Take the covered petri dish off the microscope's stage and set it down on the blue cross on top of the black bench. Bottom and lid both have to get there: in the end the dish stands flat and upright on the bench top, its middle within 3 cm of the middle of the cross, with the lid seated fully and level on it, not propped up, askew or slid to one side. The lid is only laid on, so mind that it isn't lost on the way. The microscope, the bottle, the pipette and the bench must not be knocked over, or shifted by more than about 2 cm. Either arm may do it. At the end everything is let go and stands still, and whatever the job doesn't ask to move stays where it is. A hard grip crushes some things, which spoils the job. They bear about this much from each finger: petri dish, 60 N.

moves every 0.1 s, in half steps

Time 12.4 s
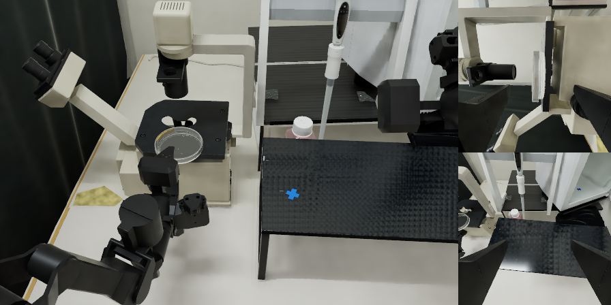C544 R568599367498566575600500503086 L474651396513497599502600503086

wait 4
L501498510500500500495
L501496520500500500495
L501492523500500500490
L503494521500500500490
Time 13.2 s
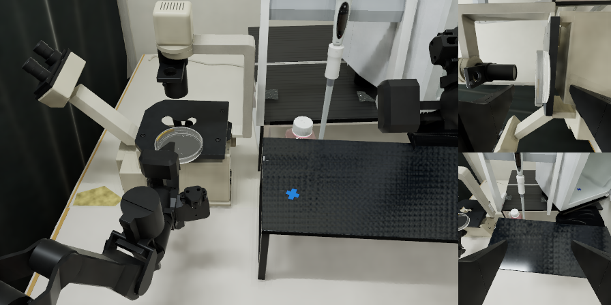C544 R568599367498566575600500503086 L474650399512496599502600504072

L500496516500500500490
L499498508500500500490
L500502500500500500490
L502502499500500500490
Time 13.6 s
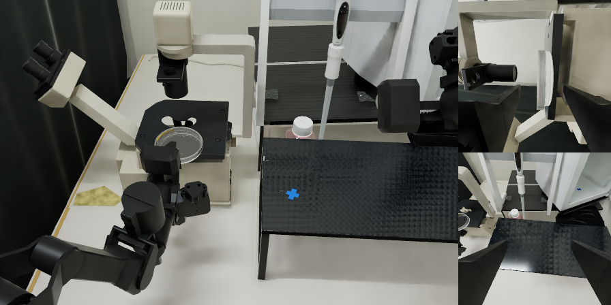C544 R568599367498566575600500503086 L474650401512496599502600504053

L500500500500500500495
L498500501498500501490
L498500501500500500490
L500500500500500500490
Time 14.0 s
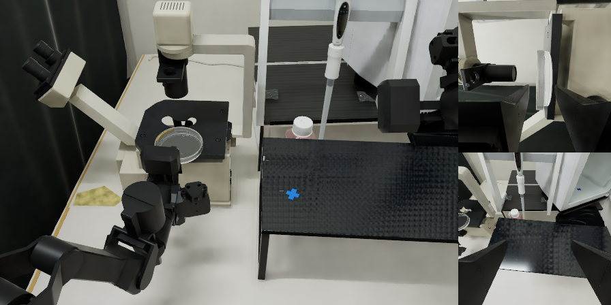C544 R568599367498566575600500503086 L474650401512496599502600504036

L502500499500500500490
L500488500500500500490
L500476500500500500490
L500474500500500500490
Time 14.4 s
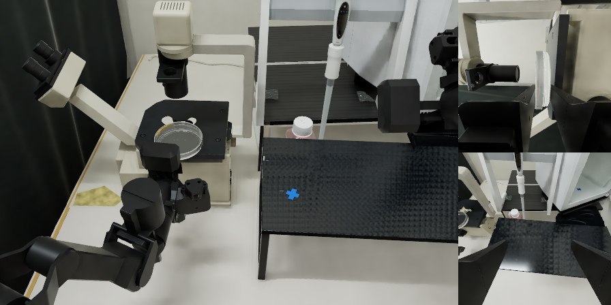C544 R568599367498566575600500503086 L474647401512496599501600503017

L502476499500500500491
L500472500500500500492
L498470501500500500495
L500474500500500500493
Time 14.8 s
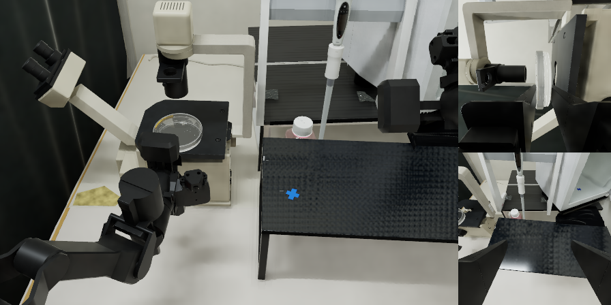C544 R568599367498566575600500503086 L474642401512497599501600503015

L500486500500500500495
L502496499500500500495
L500500500500500500505
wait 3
L516502491500504500500
